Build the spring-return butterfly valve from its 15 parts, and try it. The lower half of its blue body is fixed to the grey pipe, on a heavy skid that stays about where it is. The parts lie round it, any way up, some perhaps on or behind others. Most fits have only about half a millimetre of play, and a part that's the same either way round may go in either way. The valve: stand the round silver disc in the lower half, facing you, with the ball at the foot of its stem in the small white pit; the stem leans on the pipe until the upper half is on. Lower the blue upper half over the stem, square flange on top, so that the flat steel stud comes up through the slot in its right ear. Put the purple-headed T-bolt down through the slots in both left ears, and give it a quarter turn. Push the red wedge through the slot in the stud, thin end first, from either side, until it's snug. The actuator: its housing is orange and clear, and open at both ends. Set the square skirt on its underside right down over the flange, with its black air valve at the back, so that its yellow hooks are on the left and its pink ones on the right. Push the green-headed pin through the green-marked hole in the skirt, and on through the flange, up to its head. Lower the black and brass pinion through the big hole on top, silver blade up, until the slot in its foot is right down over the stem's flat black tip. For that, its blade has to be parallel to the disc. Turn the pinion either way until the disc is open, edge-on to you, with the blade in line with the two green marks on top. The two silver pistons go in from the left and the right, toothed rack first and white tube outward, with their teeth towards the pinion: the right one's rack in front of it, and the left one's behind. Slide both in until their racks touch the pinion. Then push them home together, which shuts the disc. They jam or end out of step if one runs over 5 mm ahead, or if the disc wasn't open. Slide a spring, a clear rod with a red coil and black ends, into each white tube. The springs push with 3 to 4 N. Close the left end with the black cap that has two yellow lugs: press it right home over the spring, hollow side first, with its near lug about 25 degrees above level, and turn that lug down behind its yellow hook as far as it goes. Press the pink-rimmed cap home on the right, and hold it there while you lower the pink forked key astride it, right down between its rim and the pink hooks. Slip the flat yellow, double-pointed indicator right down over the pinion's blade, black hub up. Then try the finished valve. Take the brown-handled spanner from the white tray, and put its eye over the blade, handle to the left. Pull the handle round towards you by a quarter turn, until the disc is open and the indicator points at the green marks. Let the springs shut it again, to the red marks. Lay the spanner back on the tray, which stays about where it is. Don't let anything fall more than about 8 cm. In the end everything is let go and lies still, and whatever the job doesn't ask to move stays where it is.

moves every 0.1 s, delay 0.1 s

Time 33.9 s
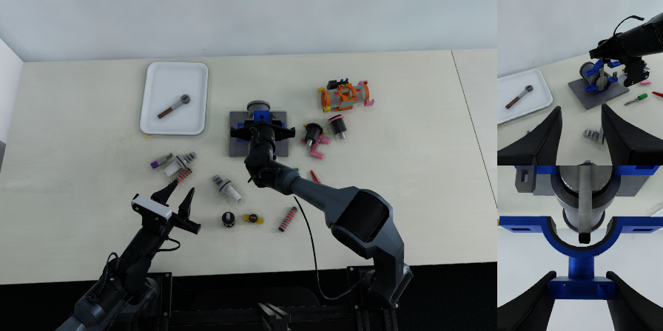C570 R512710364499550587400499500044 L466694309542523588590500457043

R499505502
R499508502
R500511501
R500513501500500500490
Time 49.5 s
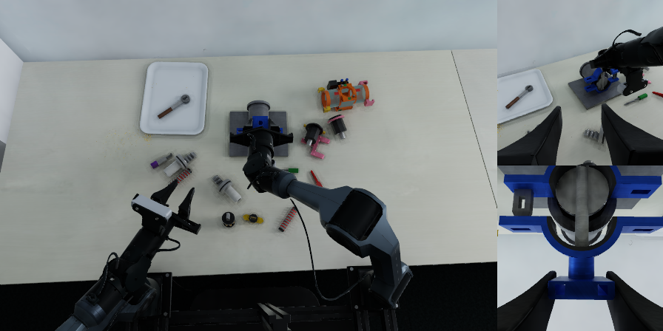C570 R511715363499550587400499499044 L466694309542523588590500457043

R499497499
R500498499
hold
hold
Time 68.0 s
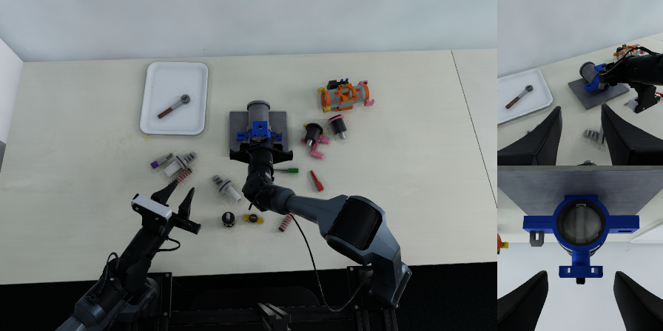C570 R511719352499550587400498500060 L466694309542523588590500457043

R500495500
R500498500
hold
hold
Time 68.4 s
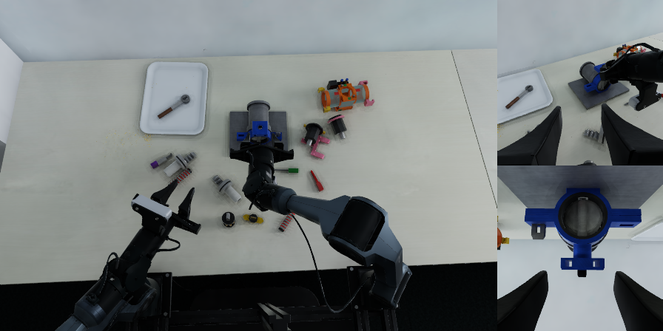C570 R512718352499549587400499500060 L466694309542523588590500457043

hold
R507500500498502505482 L496503503495497497500
R514501499495505510482 L492506505491494494500
R522504495492509518491 L486510507484489491500
R528507493489513525500 L483513509479486488500
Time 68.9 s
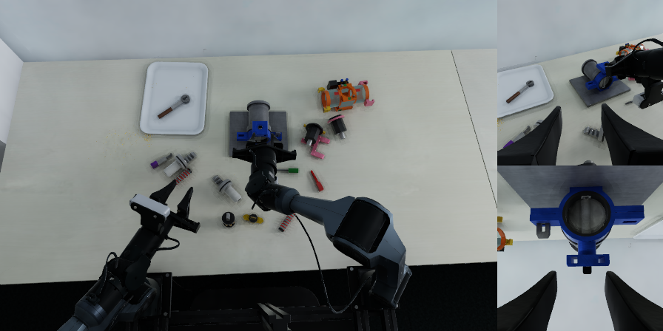C570 R514717352499551586400494503043 L465696310539526588592495461043

R532508488486516531500 L479516508474482484500
R533507484485518536500 L476518507471479481500
R530505481485520538500 L475517504471476479500
R527504479486521539500 L476516501471475478500
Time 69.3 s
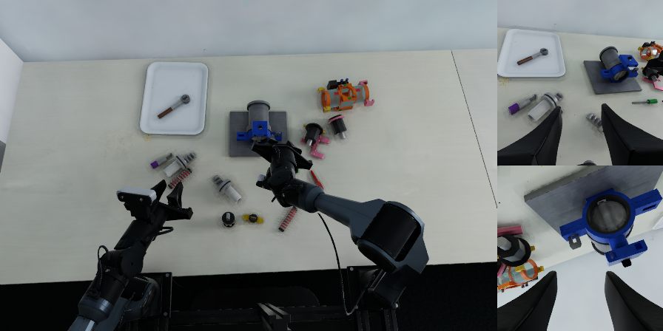C570 R526718348497562578409465524043 L457701313527544586595471485043

R523502477486521540500 L476514497472473477500
R521501476487521540500 L475513495473473478500
R518498476488521541500 L475510492474472478500
R515496476489522541500 L477508491475473478500
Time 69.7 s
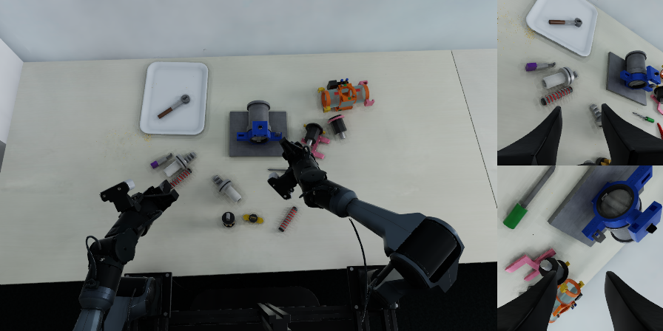C570 R536717341488570570440439551043 L448705312516563576582449525042

R512494476490522541500 L480505489476472476500
R509492476491522541500 L481504489476471475500
R508490478492522541500 L485502491477471474500
R507487479493522542500 L487501495478471473500
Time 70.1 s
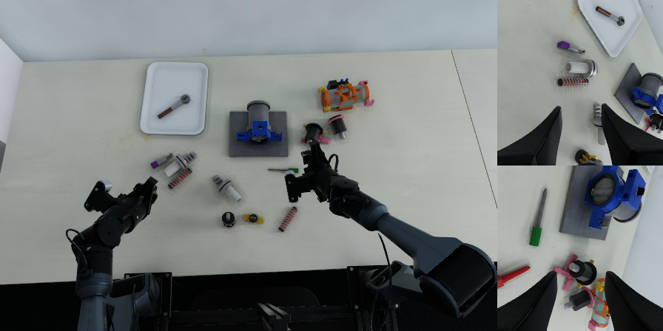C570 R542715333477570567484429569043 L441707309511577562553442562042

R506485480494521542500 L489502505479472472500
R505483481495521543500 L490504514480472471500
R505481482496520543500 L489510527481472471500
R506479483497520543500 L489515536481473470500
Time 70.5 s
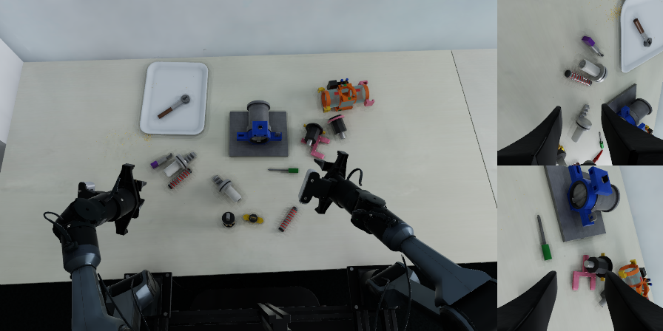C570 R546711325465563570531438572043 L436708311519586548511449586042

R507477485498520544500 L487524542481472471500
R507475485499519544500 L485531545481472471500
R508475487501517542500 L485536542482473474500
R508476488502516540500 L486539538483474476500
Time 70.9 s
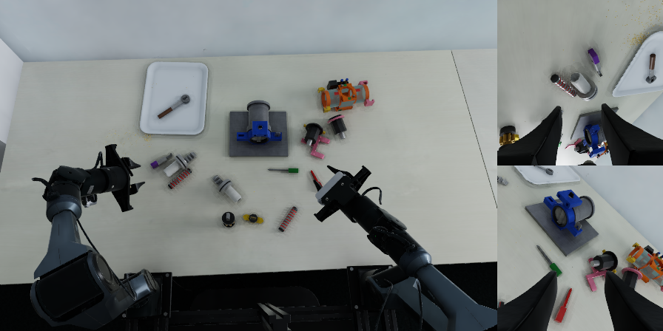C570 R550705320458548577570464561043 L431718324534587537470473591042

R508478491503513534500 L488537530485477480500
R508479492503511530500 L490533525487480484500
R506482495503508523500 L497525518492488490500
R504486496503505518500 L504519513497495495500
